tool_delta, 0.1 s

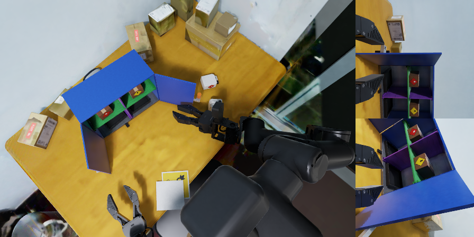R -1 912 327, -85 31 43, 52 33 79, 35. L -235 908 -8, -52 1 85, 85 0 52, 60. Camera 1028, 0 95 31, 100 0 0

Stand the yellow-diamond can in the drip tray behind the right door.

R489529431511504491510 L500500500500500500499
